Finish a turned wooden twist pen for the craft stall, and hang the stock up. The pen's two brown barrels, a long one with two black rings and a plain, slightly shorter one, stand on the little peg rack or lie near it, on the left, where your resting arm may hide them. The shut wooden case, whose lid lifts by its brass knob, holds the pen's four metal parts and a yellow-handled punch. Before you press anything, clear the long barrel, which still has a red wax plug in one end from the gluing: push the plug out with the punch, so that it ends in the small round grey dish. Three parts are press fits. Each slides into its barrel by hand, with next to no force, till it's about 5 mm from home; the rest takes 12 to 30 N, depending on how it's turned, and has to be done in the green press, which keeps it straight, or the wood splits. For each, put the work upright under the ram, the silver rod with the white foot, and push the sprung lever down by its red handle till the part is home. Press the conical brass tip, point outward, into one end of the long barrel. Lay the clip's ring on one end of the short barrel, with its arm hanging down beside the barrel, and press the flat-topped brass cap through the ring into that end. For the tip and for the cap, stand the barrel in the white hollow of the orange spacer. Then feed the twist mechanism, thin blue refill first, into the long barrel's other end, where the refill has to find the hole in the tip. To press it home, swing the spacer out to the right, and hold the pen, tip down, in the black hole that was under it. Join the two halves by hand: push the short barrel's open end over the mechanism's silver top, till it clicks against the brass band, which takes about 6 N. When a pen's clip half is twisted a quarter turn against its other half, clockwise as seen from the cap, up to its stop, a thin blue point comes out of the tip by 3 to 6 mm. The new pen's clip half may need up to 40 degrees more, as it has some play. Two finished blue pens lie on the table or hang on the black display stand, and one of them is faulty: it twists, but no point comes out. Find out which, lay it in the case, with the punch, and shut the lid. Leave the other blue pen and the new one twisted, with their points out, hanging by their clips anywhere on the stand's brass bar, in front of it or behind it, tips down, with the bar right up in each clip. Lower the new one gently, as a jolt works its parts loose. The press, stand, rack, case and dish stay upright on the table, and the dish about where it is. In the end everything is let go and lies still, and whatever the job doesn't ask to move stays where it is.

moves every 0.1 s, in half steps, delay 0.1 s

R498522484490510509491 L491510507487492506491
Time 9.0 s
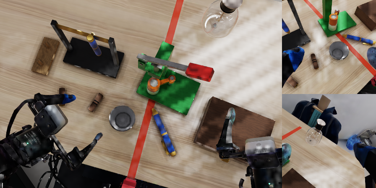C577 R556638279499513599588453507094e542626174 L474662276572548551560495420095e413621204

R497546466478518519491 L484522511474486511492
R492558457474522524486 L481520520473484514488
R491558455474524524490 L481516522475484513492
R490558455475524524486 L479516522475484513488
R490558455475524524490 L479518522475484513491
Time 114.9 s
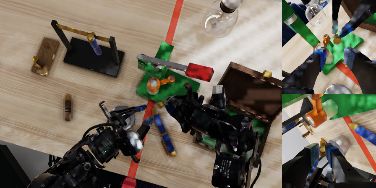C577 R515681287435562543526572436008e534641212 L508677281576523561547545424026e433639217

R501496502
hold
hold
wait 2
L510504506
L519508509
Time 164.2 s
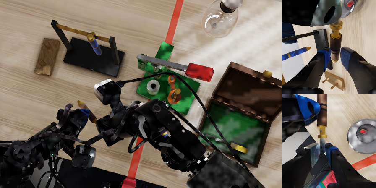C577 R476680270447585499574546548008e544633232 L470683280551566556466575443015e402614240

R493504510
R495502505
hold
hold
hold
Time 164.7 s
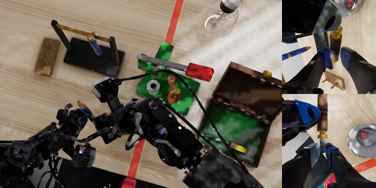C577 R475680271447585499574546548008e542633233 L469683280551566556466575443015e402614240

R501500502500502500514
R501500502500502500512
R501500502500500500509
hold
hold
hold
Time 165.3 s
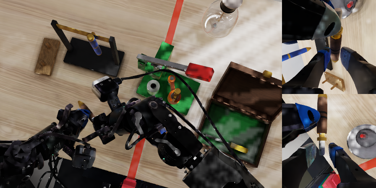C577 R475680272447585500574546548019e543633233 L470683280551566556466575443015e402614240

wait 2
R516474500
R531450500
R531432520511506495489 L509500504493496490490
R522430533520508490489 L519498507488494479490
R511438530519506493494 L518496514492496477490
R511438532521506492492 L517494516492494479490
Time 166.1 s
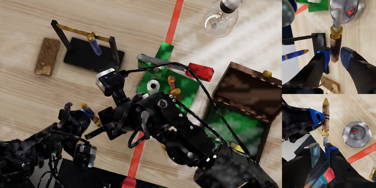C577 R480668274451587506577541549007e547630235 L472683279556564552473574438015e402615240

R515436537524508489493 L519494515490494478490
R510436537524508491500 L521494515492494477490
R520438534526508489500 L522494519492494477490
R533438530528510488500e529460523 L523494516489494474490
R532446524524508489500e532460518 L519494517492494477490
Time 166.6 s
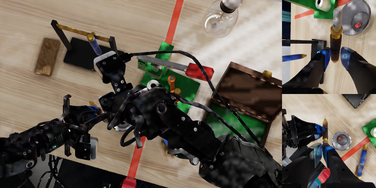C577 R484654282460588526584524549000e549624240 L476682281565558549490570429015e404617240

R545454521523508487500 L519494517492494479490
R556454515523510487500 L523494516492494477490
R560458512524510489500 L521494515492494477490
R558458513524510489500 L521494515490494478490
R562456514524512489500 L521494515489494476490
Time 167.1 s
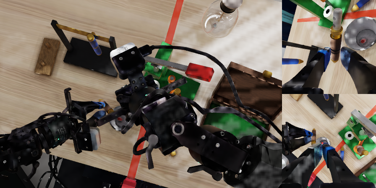C577 R495643287471584546589506545000e557617240 L481681284573550547506564423015e406621240

R560456514522512490500 L521494515492494477490
R562456514524512489500 L520496513490494478490
R562454514526512489500 L523494514489496476490
R560456512524510489500 L521494515490496478490
R561458512522510490500 L521494515490494478490
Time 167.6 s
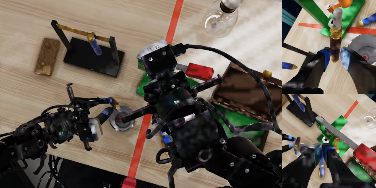C577 R511632290485575565593488535000e566611234 L486680286580539546522551417015e410625240

R566458513524512489500 L523494514489494476490
R562460514524512489500 L521494515490494478490
R549490511512506492500 L523494516489492474490
R538520510 L528492519486492466490
R524526504 L532494518484492465490
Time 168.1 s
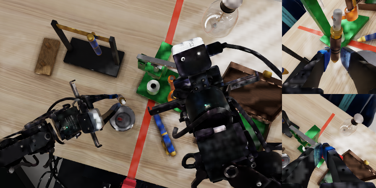C577 R523626294494564576594477527000e571608227 L491679289585526546537535414015e415630239

R512514499 L533492520482492466490
Re496514495 L533490520484492465490
Re495516495 L533490520484492465490
L538494523486492471490
R499504498 L539496522490494478490
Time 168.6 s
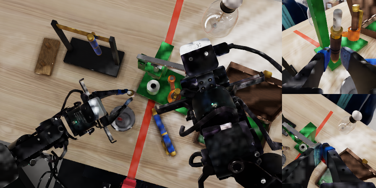C577 R525627294495565576594477526000e571609225 L497679292587511549547512413015e423636240

L538494523493496481490
L523494516497496488490
L518496514
L516498512
L518498514
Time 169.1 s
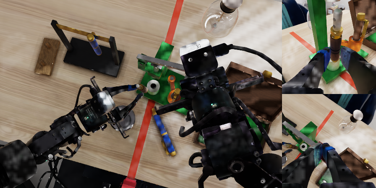C577 R525628294494566575594478526000e571610224 L503679295586506551551503414015e431639242

L518496512
Re495512497 L517496510
Re495512497 L517498510
L515498510
L512496507
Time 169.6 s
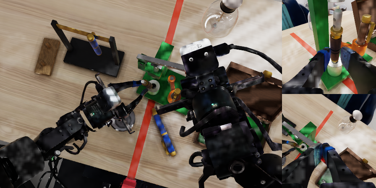C577 R525628294495565576594478526000e570611224 L506679297585505552552503415015e434640243

L507496502
L504498501
hold
L504498499
L506496498
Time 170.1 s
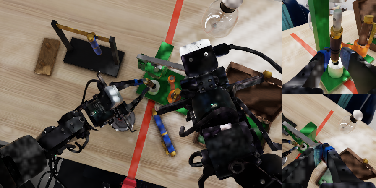C577 R525628294495566575594478526000e570611224 L507680298585505552552503415015e435640243

L504496499
hold
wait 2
L502506501498502501490
L505512503
L505512505497502503490
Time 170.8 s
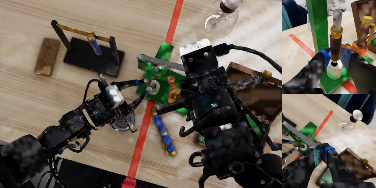C577 R525628294495565575594478526000e570611224 L507680298586505551551502414015e435640244

L505510503494502508490
L504506505493500512490
L503500503494498514490
L503500503494498514490
L503500503492500515490
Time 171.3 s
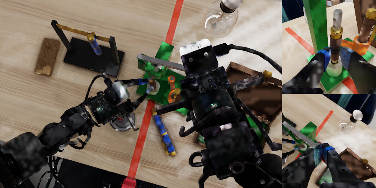C577 R525628294495565575594478526000e570611224 L509682299585517549550502413015e434639245

L504502505490500515490
L504502505492498515490
L501500504496498509490
hold
hold
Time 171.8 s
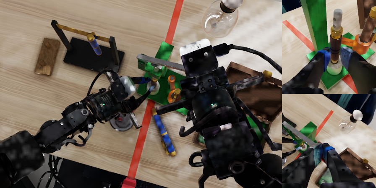C577 R525628294495565575594478526000e570611224 L510683299583527548549502413015e432639245

hold
hold
R511518495501504504500
R522538490500508508500
R531556483496516516500
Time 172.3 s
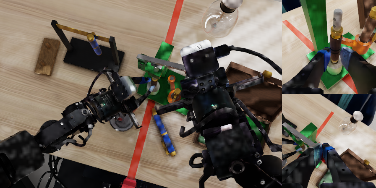C577 R526630294494564577595480524000e570613221 L510683299583528548549502413015e432639245

R531558483495520520500
R528564482491520521500e491528446
R526566482491520519500e486532450
R518560484493516519500
R511552487492514517500
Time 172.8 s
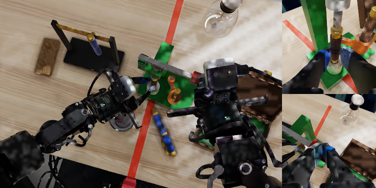C577 R532641292494563578599496511000e569617210 L510683299583528548549502413015e432639245

R507546490493512512500
R506542492495510512500
R504542493493510512500e476530480
R504552486487512512500e471534479
R501560483483512513500
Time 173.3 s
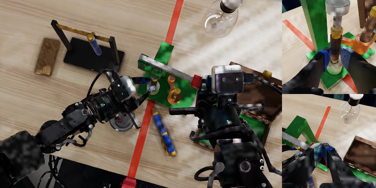C577 R533645293495559580600504503000e567621206 L510683299583528548550502413015e432639245

R499556482485508513500
R497536488493506510500
R499528490491504507500
R497534488489504505500e480520489
R496540487488504508500e475524486
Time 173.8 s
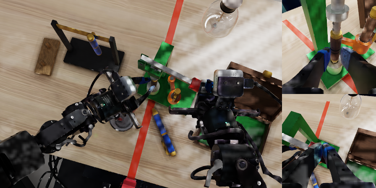C577 R533650293495560580599511498000e563625203 L510683299583528548550502413015e432639245

R496546485486506510500
R495548481486504508500
R494548479483502507500
R494546477481500505500
R493546475481500505500
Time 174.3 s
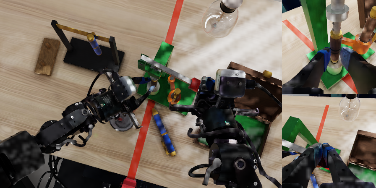C577 R534650294496557582599514495000e560628202 L510683299583528548550502413015e432639245

R493546475480500503500
R493546475480498503500
R491546476480498503500
R493546475478498504500
R493546475478498504500
R493546475480498503500
R493546475481500505500
